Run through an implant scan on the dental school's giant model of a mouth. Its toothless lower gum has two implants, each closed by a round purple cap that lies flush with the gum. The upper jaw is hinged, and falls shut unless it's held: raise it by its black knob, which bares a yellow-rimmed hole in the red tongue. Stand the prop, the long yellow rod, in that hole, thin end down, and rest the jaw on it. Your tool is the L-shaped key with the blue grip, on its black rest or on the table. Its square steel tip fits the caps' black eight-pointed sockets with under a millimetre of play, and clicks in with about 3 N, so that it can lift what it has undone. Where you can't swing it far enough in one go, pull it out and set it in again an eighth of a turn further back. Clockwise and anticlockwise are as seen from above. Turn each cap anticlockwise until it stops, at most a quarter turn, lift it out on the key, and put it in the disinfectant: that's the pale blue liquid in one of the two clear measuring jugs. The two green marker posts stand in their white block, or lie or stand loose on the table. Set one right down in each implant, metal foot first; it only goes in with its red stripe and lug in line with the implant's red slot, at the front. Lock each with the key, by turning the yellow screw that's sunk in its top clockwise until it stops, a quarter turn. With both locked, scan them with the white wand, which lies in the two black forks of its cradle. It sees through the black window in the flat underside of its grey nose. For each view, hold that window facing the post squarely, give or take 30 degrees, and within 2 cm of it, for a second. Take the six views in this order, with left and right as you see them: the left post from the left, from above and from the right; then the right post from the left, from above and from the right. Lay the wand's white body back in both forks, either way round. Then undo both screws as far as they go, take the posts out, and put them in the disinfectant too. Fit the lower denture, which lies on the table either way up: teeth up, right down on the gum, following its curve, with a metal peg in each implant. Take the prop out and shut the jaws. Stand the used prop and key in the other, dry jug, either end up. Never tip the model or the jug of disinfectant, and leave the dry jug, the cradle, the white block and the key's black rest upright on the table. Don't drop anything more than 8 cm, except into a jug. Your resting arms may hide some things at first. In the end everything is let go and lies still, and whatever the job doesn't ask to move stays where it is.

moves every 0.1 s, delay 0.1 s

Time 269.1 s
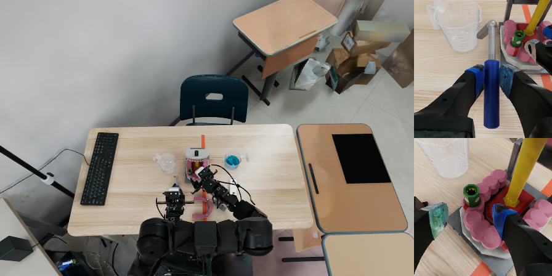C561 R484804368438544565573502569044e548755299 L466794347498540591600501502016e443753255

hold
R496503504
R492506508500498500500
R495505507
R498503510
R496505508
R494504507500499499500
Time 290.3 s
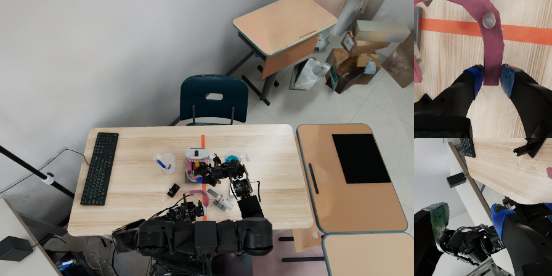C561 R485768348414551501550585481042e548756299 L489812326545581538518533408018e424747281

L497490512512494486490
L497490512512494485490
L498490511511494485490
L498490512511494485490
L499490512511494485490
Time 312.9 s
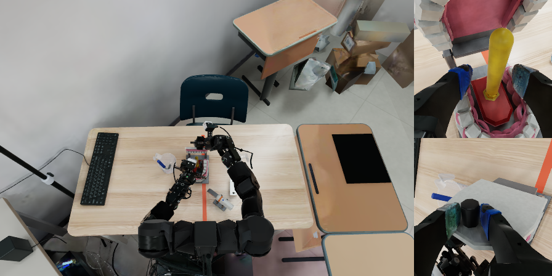C561 R488775394443574536582552523019e539734326 L490798385531534589594503465029e448757297

L502500500500501500471
L501500500500500500485
L501500500500500500485
L501500500500500500485
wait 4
L499493499
L498487499501499500490
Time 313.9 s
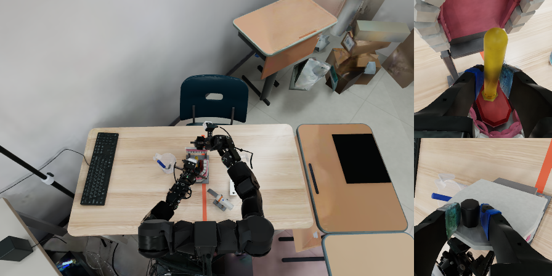C561 R488775394443574536582552523019e539734326 L490798385532534588594504465016e448757297

L498484499
L498486498
L498489495502500499490
L497493492
L496496486501499501490
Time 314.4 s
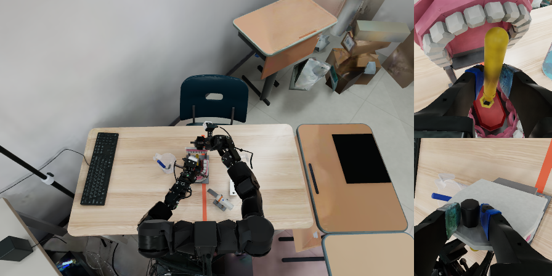C561 R488775394443574536582552523019e539734326 L491791384533532589593503464016e445757294

L497495483502500501490
L498492483
L497490484501500500490
L495485488
L494484490500498500490
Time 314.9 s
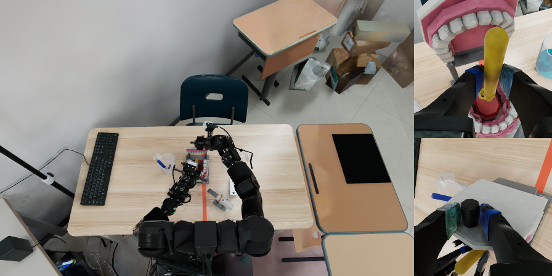C561 R488775394443574536582552523019e539734326 L491786377533529590593505465016e441756290

L489485493499497500490
L486487495499497499490
L474489503498493500490
L466491509497490500490
L473493508499492500490
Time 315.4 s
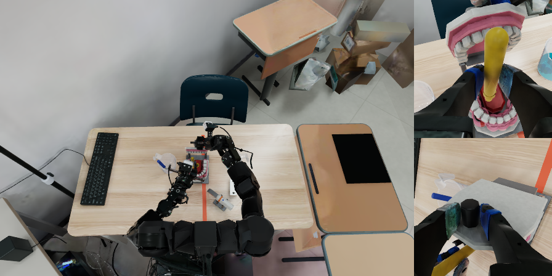C561 R488775394443574536582552523019e539734326 L483780377525532591596503472016e436755287

L472493509499492500490
L468494511497491499490
L460492514497489500490
L472493510498492500490
R501502495506500499490 L473492510499493500490
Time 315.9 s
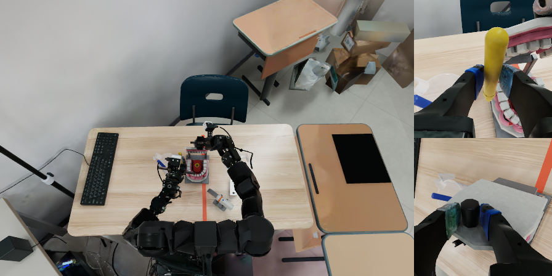C561 R488775394443574536582552523019e540736324 L469777381512536593599501486016e433753287

R502504489511500498490 L468493512498491500490e499499501
R502503490511500499490 L468493512498491501490e500500501
R502504488514500499490 L472495511499492500490
R500505485518500499490 L477499509498494499490
R501508482520501499490 L481510507498495500490
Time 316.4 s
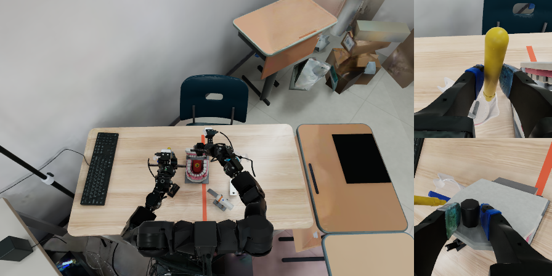C561 R488776388443565550582546534019e546744317 L456776385501540592600500499016e433753288

R500507483520501499490 L486516505499497500490
R500509484520501499490 L494528501
R500510484520501499490 L498532499
R500512485520500499490 L500535498
R501514485520501499490 L499536498
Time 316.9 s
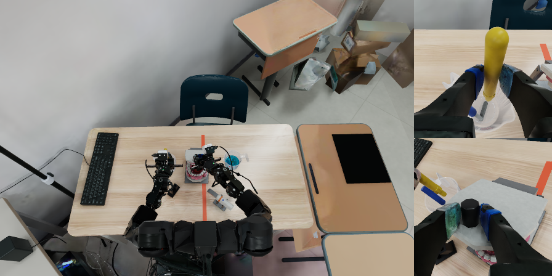C561 R487781379443545569582532547019e552752303 L453786387499539592600500502016e436754289

R501515486520501499490 L499535498
R500514488518500500490 L499532498
R499509492511500500490 L499519500
R500510494511501500490 L499508500
R500511493514501500490 L498500501
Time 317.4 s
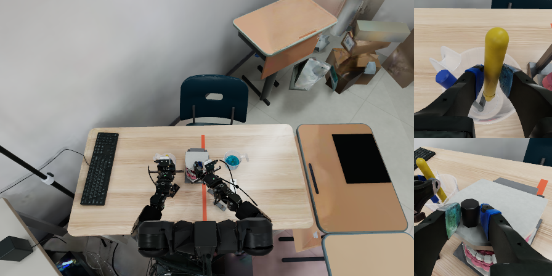C561 R487787374443525578582518554019e551756296 L453799386498542591600500502016e441756290

R500511494512501500490 L500498502
R500509495510500500490 L500498501
R500508496509500500490 L500498501
R500507498509501500490
R500506498508501501490
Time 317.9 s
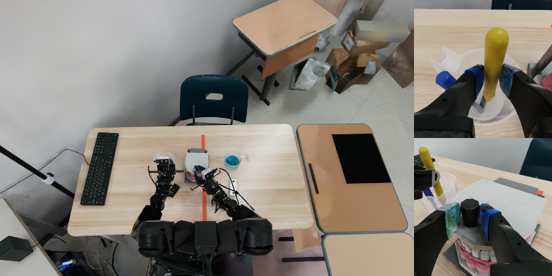C561 R487792371443511582582508556019e547757295 L453799386498541591600500502016e441756291

R500506498507500501490
R501506498507500501490
R500506498506500501490
R500503499503501501490
hold
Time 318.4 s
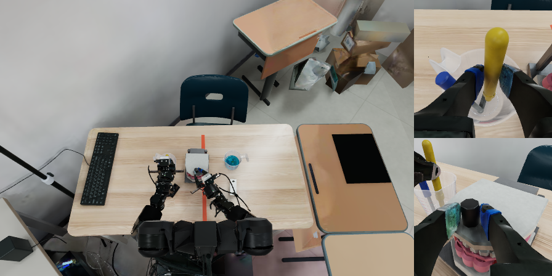C561 R487795370443502582582502557019e542757296 L453799386499541591600500502016e441756291

hold
hold
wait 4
R501499500500500500526 L500500500500500501520
R501499500500500500526 L500500500500500501520
R500499500501499499521 L500500500500500500516
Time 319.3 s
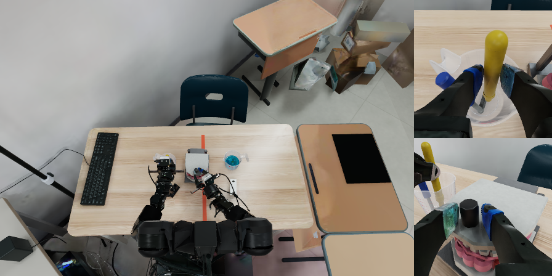C561 R487795370444502583583504556040e541757297 L453799386499541591600500501032e441756291

hold
hold
hold
hold
hold
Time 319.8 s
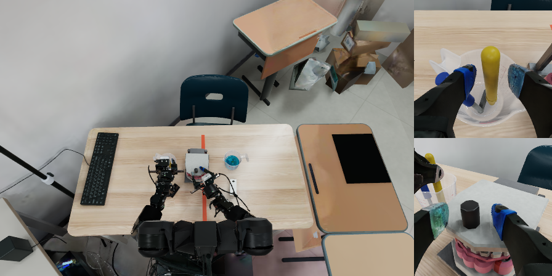C561 R487795370444502583583503556043e543757295 L453799386499541591600500501034e440756289

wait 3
R508500488 L498492488
R515500476 L497484476
R519501474498501499517 L498483466500500500526
R516499479497501500517 L498485463499501499526
R514494486499501501510 L499486465499503499515
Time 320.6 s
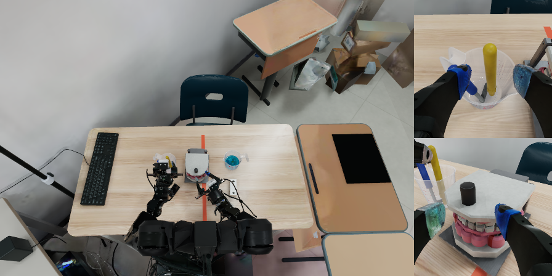C561 R494795362444504583583503556058e551757289 L453791377500539592600500500058e434754281

R519493489497503500500 L497487465499506500500
R525493490495504498500 L497488463499510500500
R524491491495503498500 L497490465499511500500
R526488492495504498500 L497490467499511501500
R530488490494505498500 L497491467499511500500
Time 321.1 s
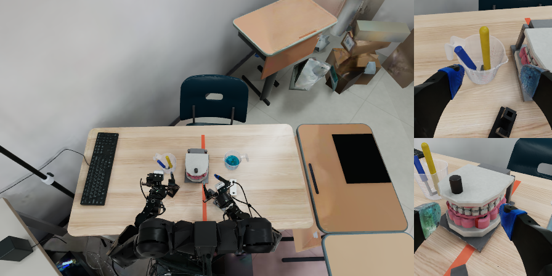C561 R506792358449512585586503551059e563754282 L452784361513539591599500485059e423745269

R533488488493505498500 L497491466499511500500
R522491492495503499500 L497495475499508501500
R522490492496503499500 L498496479499506501500
R527490490494504498500 L499495480499506500500e492481489
R535490488493505496500 L499495477498508500500
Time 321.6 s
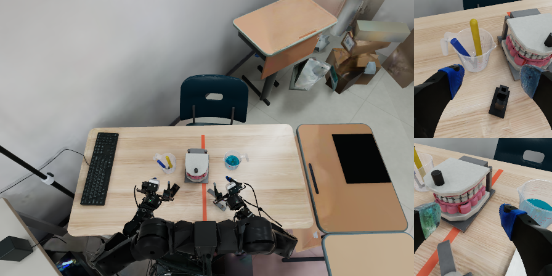C561 R518788354455521587589504546059e573747277 L451780351525539589596501473059e416734263

R522491492495503498500e513485488 L498497483498505500500
R521492492495503498500e512484488 L498500491
R525491490494504498500 L500501497
R528491490494504498500 L501501499
R523492492496503498500
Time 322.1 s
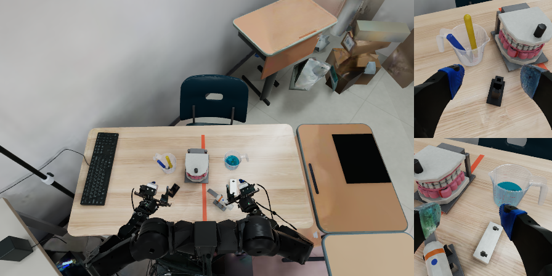C561 R534783349463533587592503538059e583736272 L451779346529540587595501468059e414729260

R512496495498502499500
R510496496498502499500
R511495496497502500500
R512495497498502499500
R509496497
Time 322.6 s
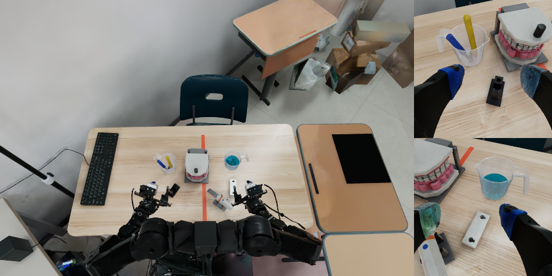C561 R541781347467538586594501535059e587728271 L451779346530540587595501467059e414729260

R507498497498501500500
R507498497
R506497498498501500500
R507498497498502499500
R506498498
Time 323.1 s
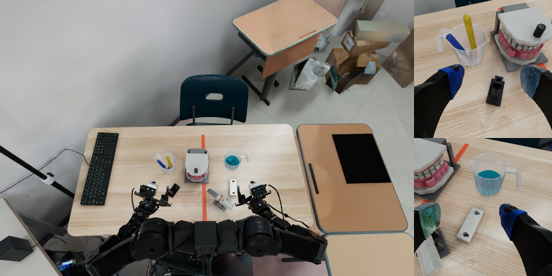C561 R544780346469540586594501534059e589724272 L451779346530540587595501467059e414729260

R503499498
hold
hold
hold
hold
hold
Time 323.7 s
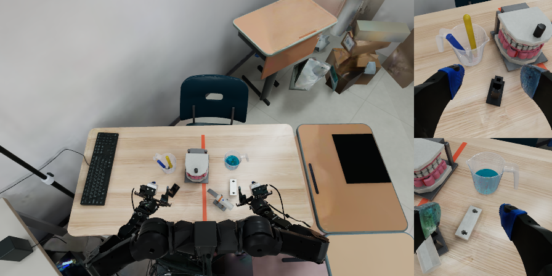C561 R545779346469541586594501533059e589723272 L451779346530540587595501467059e414729260

hold
hold
hold
hold
hold
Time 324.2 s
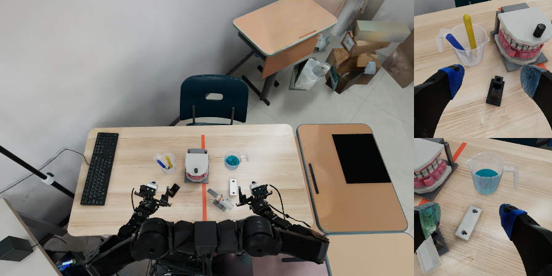C561 R545779346469541586594501533059e589722272 L451779346530540587595501467059e414729260

hold
hold
hold
hold
hold
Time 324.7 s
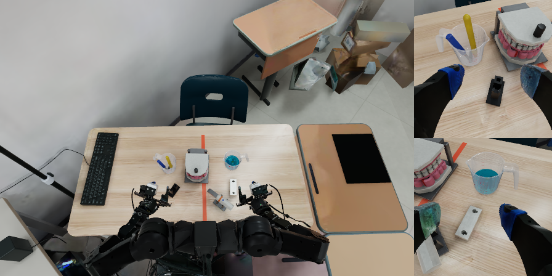C561 R545779346469541586594501533059e589722272 L451779346530540587595501467059e414729260

done
